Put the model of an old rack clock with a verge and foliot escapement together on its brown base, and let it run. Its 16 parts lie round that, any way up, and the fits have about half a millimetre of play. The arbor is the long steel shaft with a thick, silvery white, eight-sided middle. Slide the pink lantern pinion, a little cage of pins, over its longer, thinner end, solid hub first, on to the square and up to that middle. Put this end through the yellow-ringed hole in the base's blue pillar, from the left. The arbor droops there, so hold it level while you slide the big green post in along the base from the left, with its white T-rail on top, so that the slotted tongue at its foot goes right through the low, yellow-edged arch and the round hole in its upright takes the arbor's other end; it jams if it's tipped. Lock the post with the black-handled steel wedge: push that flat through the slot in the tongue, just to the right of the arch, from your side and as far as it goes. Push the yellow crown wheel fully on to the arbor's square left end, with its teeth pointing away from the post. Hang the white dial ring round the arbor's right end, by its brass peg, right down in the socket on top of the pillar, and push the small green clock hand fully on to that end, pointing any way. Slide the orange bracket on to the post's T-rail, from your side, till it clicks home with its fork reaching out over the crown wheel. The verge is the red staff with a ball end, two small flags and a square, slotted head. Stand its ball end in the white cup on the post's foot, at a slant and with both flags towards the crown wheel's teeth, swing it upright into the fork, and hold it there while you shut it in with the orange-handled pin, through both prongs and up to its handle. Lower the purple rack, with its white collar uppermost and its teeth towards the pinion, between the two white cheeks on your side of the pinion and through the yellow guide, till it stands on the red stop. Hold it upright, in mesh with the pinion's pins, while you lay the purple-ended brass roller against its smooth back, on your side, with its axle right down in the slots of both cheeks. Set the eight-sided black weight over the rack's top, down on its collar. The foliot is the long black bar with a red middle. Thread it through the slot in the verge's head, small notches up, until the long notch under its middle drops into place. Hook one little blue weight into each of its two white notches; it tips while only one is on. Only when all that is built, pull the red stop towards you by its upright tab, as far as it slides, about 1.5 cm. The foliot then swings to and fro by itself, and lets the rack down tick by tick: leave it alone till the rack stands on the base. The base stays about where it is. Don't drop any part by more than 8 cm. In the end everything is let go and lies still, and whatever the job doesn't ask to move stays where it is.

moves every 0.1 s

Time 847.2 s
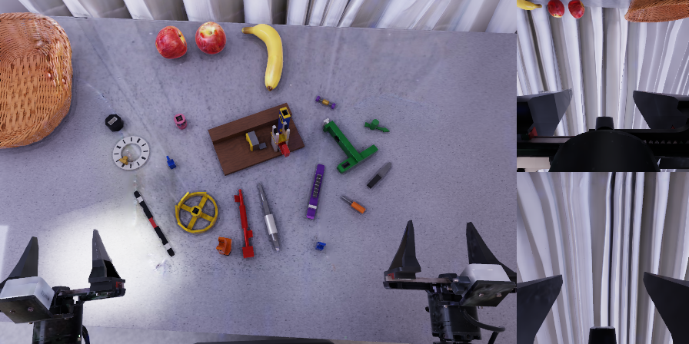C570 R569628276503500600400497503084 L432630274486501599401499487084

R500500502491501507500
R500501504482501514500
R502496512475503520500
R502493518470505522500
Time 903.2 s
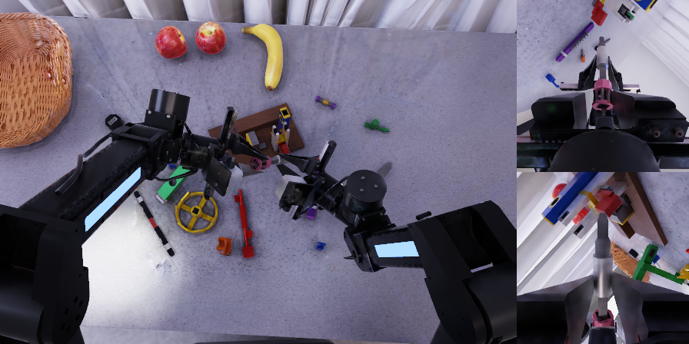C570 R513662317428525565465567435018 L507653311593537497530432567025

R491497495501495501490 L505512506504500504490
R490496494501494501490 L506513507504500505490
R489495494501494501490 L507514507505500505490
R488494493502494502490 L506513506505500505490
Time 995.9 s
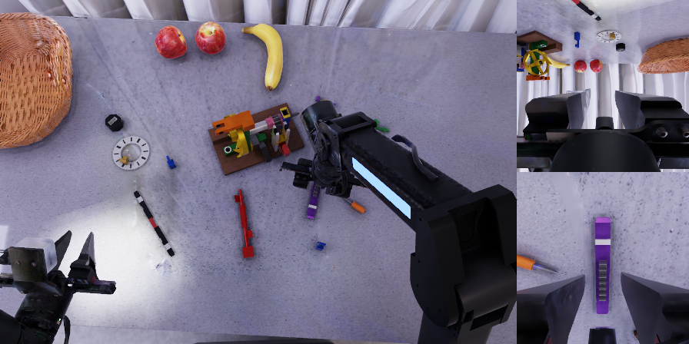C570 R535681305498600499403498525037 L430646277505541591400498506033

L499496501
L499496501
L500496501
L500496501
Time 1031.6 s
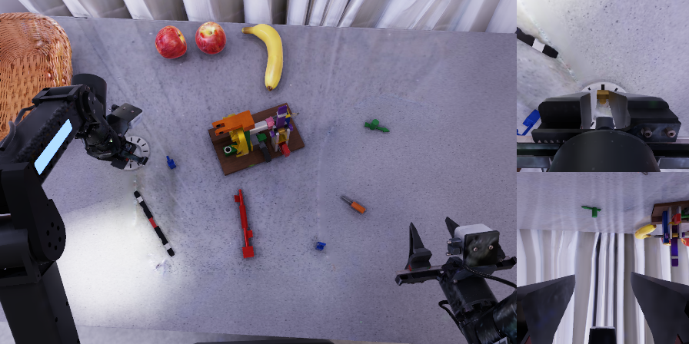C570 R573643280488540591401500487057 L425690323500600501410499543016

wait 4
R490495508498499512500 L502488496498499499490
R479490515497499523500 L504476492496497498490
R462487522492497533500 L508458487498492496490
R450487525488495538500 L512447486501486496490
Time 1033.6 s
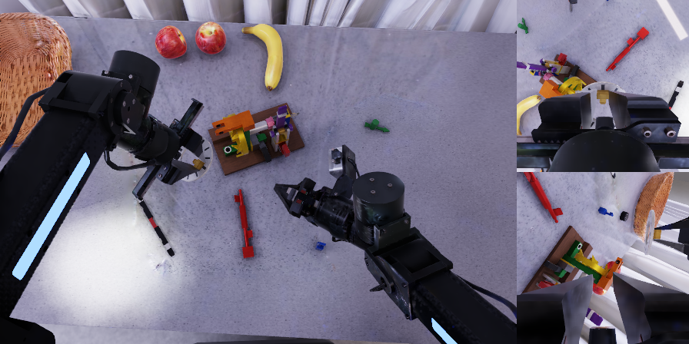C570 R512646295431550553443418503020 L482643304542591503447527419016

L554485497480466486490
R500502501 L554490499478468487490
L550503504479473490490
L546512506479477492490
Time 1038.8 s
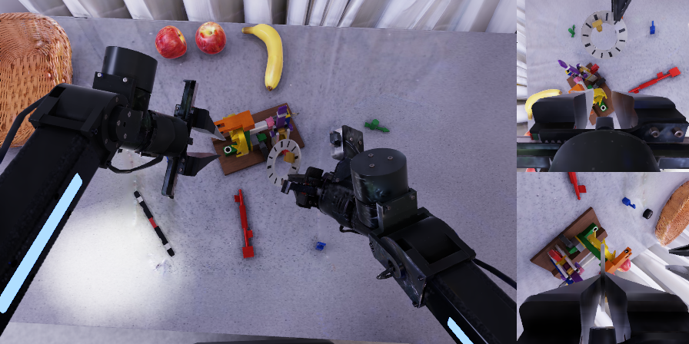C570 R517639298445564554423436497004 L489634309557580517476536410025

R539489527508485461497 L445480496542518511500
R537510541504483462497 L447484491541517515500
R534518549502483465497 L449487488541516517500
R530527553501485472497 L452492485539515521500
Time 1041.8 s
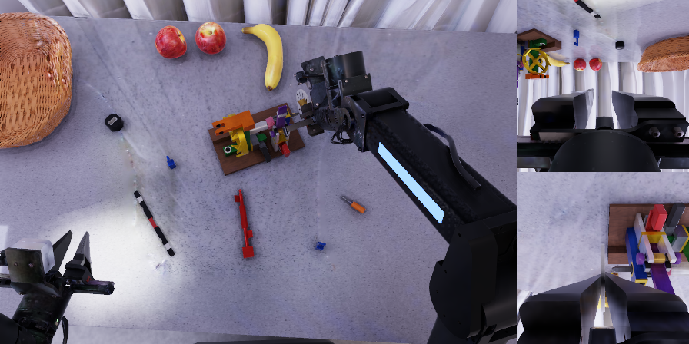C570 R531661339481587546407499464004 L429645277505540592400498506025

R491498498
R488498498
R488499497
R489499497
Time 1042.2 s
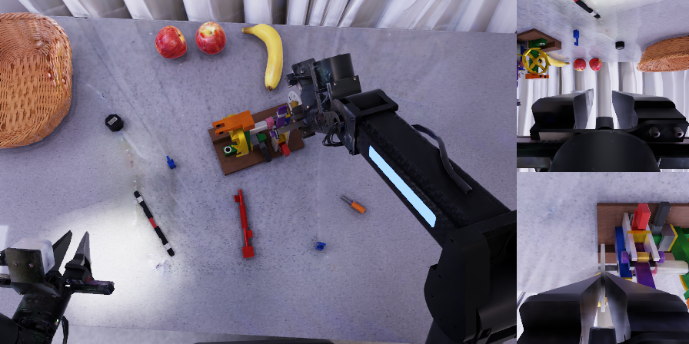C570 R526660338480587546407499463004 L429645277505540592400498506025

R490499497
R492499498
R492500498
R495500498
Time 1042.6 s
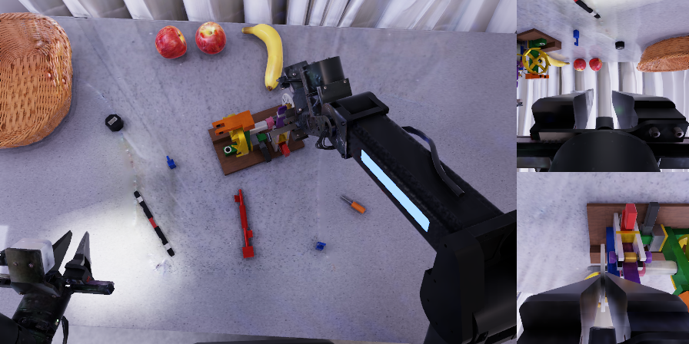C570 R523660336481587546407499463004 L429645277505540592400498506025

R496501499
hold
hold
hold
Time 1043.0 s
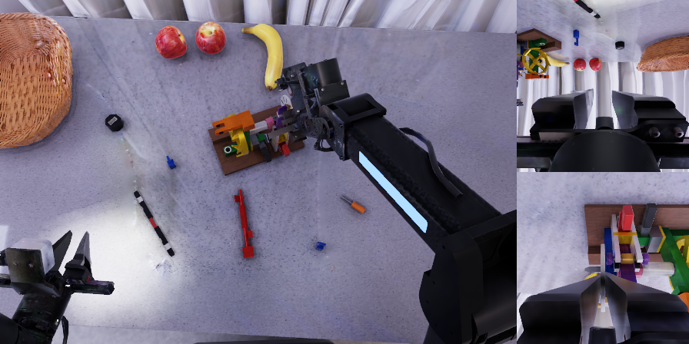C570 R523661336481587546407499463004 L429645277505540592400498506025

hold
hold
hold
hold
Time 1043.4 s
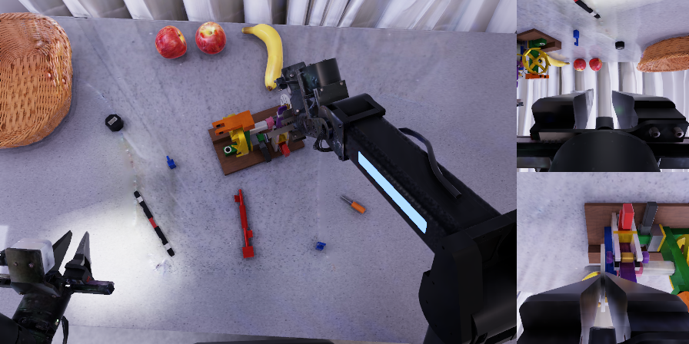C570 R523660336481586547407500463004 L429645277505540592400498506025

hold
R500502500
R500505500501501500497
R500507500
R500507501
R500505501
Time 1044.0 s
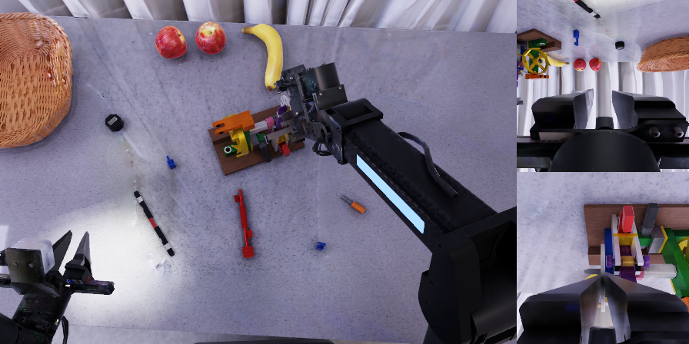C570 R523662336481586548407500464004 L429645277505540592400498506025

R500506501
R500507500
R500507500
R500507499
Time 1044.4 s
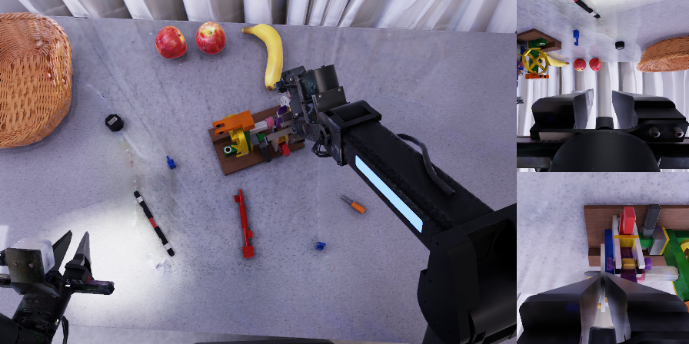C570 R523663336481586548407500464004 L429645277505540592400498506025

R500507500
R500506500
R500506499
R500505499
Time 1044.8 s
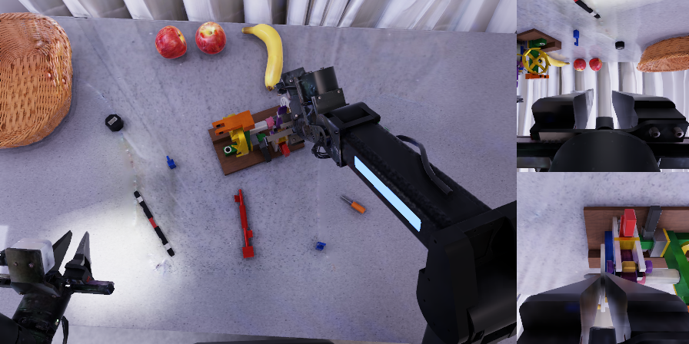C570 R523664336481586548407500464004 L429645277505540592400498506025

R500505500
R500505499
R500505499
R500505500
R500505499
R500505499
R500505499
R500503500
R500502500
R500502500499500500514
R500503500499500500510
R500503499499500500507
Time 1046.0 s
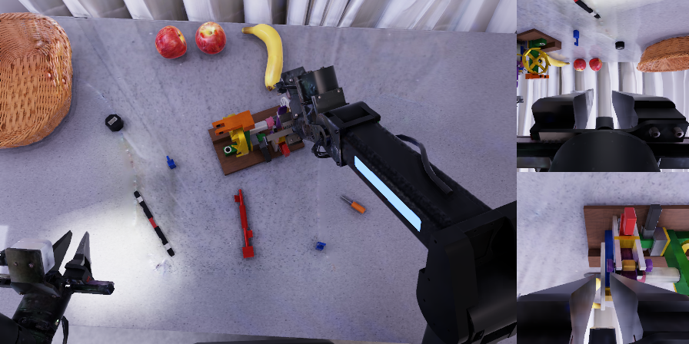C570 R522664337481585548407500464014 L429645277505540592400498506025

R500503499
R500503499
R501503499
R501494488498497499500
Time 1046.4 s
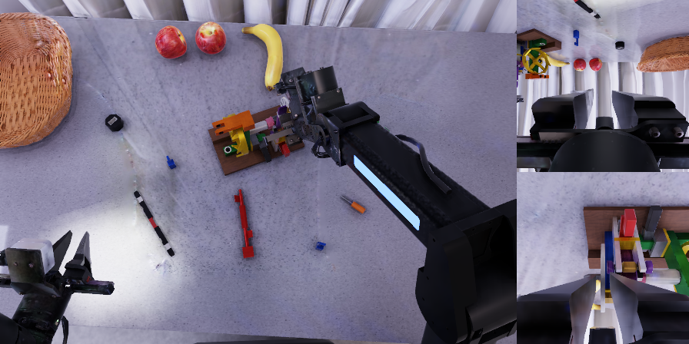C570 R522664337482586548407500464014 L429645277505540592400498506025

R502485479496493499500
R516486477494481498500
R529493481492470498500
R549508487493463501500
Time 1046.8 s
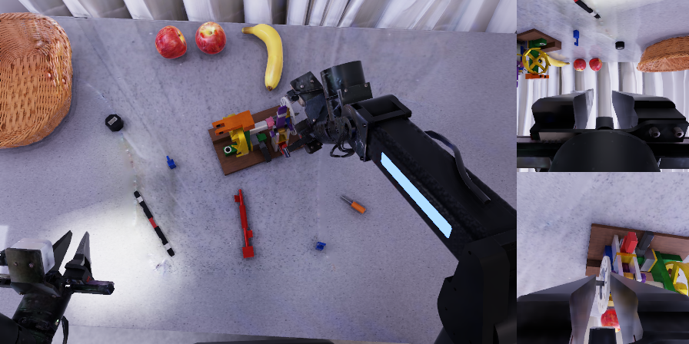C570 R531661330473590535418497443014 L429645277505540592400498506025

R555514491494458505500
R556518503499461509513
R554516512503464513513
R550516520508470515516
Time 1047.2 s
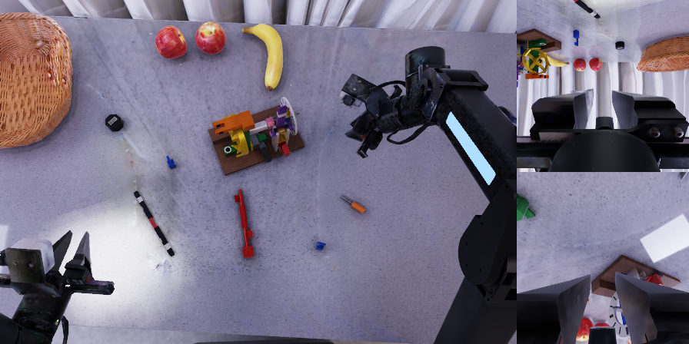C570 R554668336452585519449490415027 L429645277505540592400498506025

R551518522511476516510
R546521518512482514506
R542522515513486514500
R527525511510491510500
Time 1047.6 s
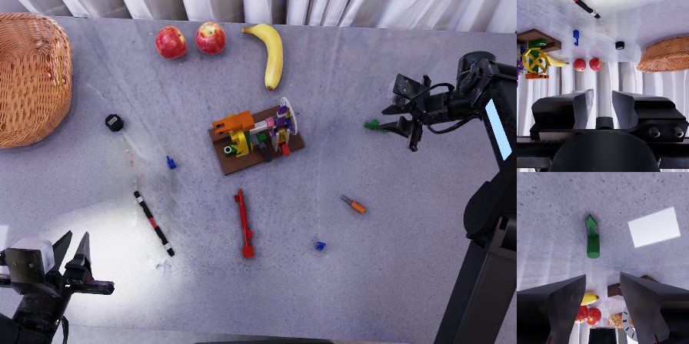C570 R574677346436574521467498406035 L429645277505540592400498506025

R515527507507496506500
R503516503503498503500
R497503502502499503500
R496497500501499503500
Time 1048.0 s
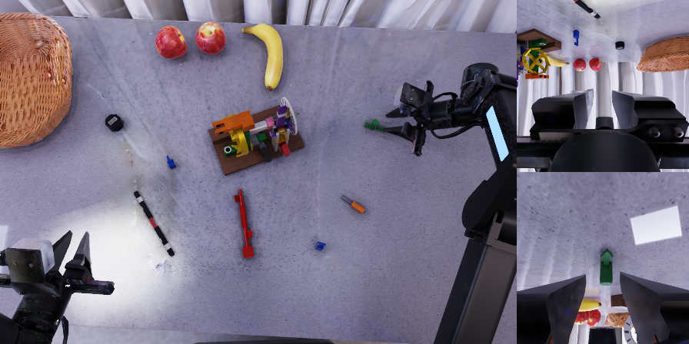C570 R577683347434572523469502405035 L429645277505540592400498506025

R495497499500499503500
R495497498500499503500
R495498497499499503500
R497499497
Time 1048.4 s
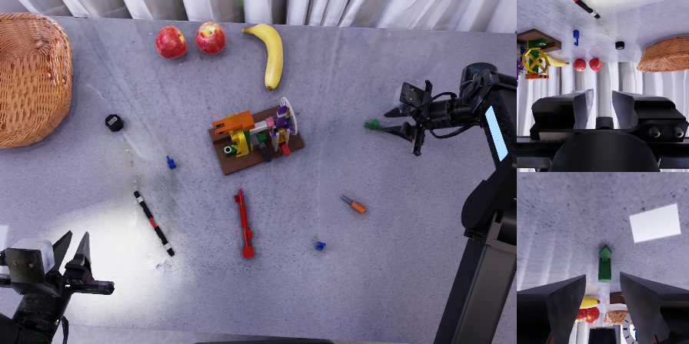C570 R576682347433571522470501405035 L429645277505540592400498506025

hold
hold
hold
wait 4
R498503503501501500500
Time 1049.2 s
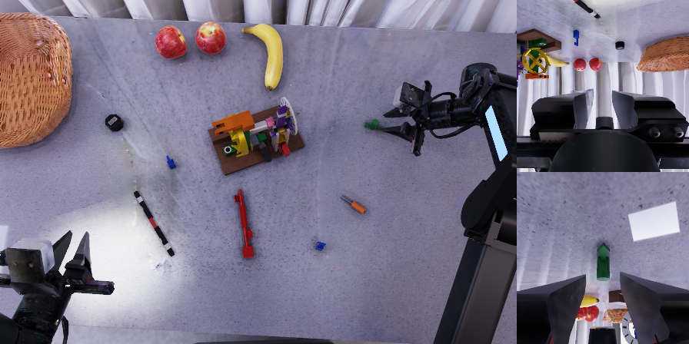C570 R575682347432570522470500405035 L429645277505540592400498506025

R496506505501502499500
R495507506
R493506507
R493505506
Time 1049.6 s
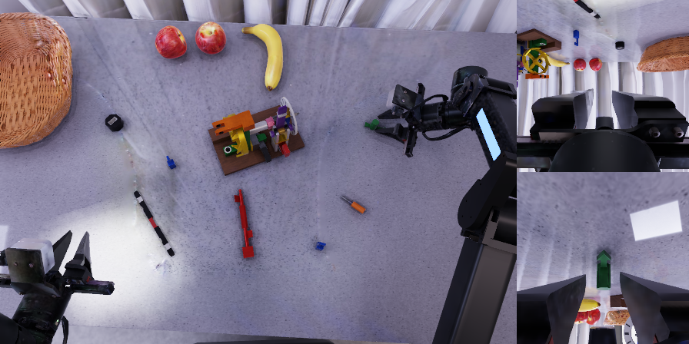C570 R572686348432570523469501405035 L429645277505540592400498506025

R495505504
R497504502500500499500
R499502501
R501502501500500499490
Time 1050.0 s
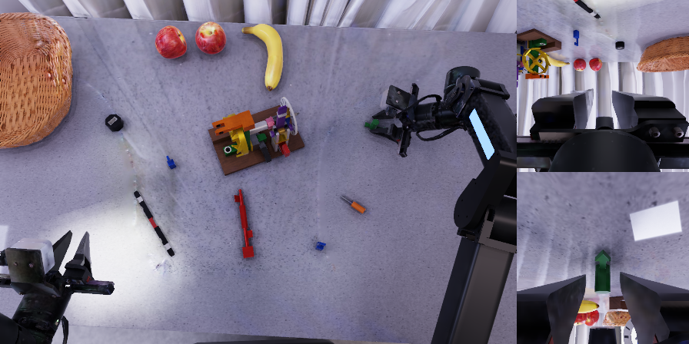C570 R570687348432570522470501405033 L429645277505540592400498506025

R501502500500500499490
R502500501500500499493
hold
hold
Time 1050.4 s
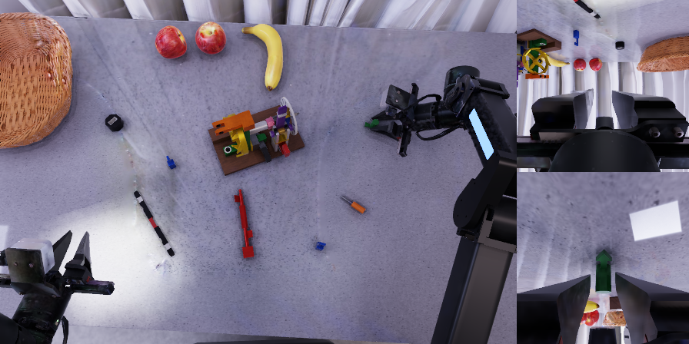C570 R570687349432570522470501405025 L429645277505540592400498506025

hold
R501501500500500500481
R501501500500500500481
R501501500500501500492
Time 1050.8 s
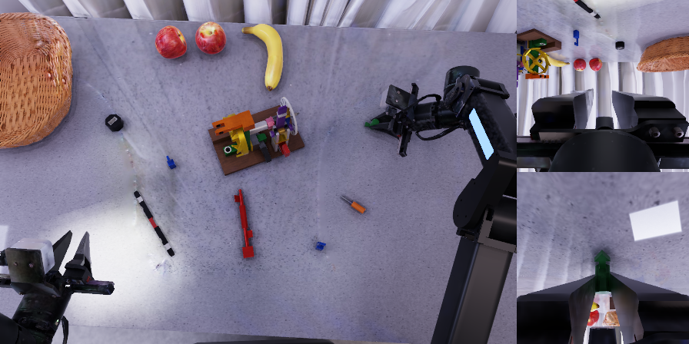C570 R570687349432570522470501405014 L429645277505540592400498506025

R501501499499501500493
R501501500499500499493
R501501499
R500501499
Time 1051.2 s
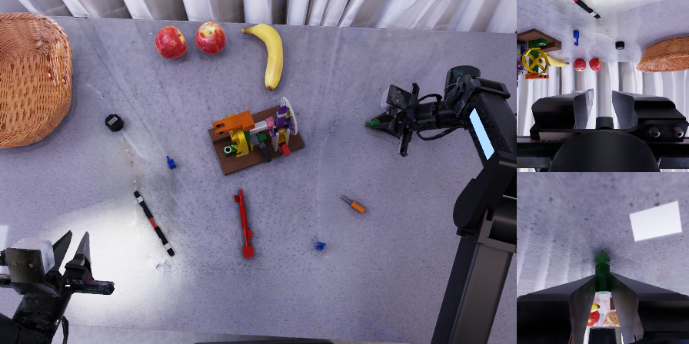C570 R571687349432570522469501405014 L429645277505540592400498506025

hold
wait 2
R498488498496503502490
R495475496492506504490
R489470502484516509490
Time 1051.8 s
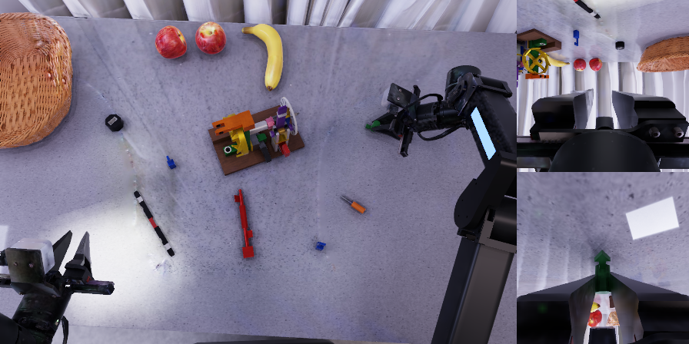C570 R570686347432571520466494406014 L429645277505540592400498506025

R483469511480524512490
R476477511475528515490
R473480510473529516490
R474480510473529516490
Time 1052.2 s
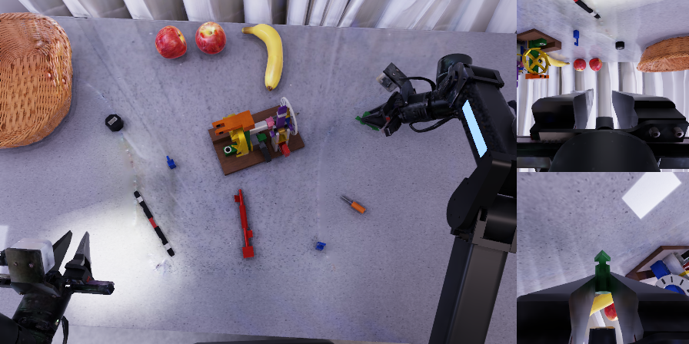C570 R562680349430568520440458432014 L429645277505540592400498506025

R474480509472529517490
R475482508471528517490
R475483507471527516490
R474484506470527515490
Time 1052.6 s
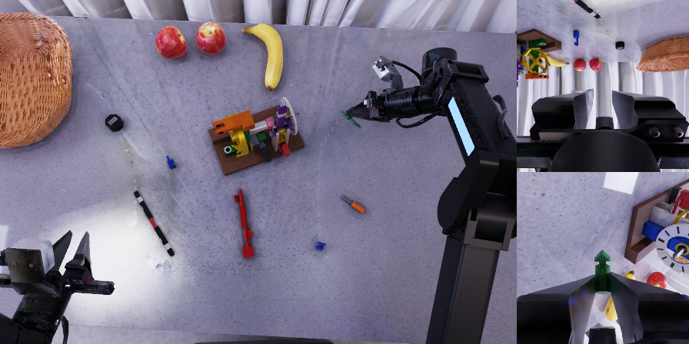C570 R553677349426564519433429478014 L429645277505540592400498506025

R474485506469526515490
R473482506470526515490
R473483505469525515490
R474485504469524514490
